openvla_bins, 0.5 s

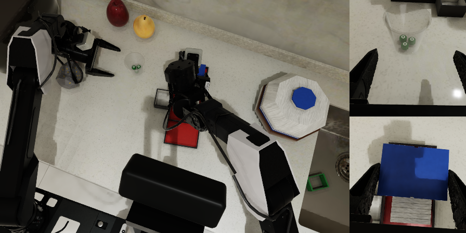R 48 -123 730, 12 -54 83, 98 17 -3, 76. L -194 -175 806, 94 22 27, -14 95 -29, 87. Camera 781, 1 -28 -96

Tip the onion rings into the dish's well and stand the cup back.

127 136 146 128 128 128 156 128 128 128 128 128 128 222
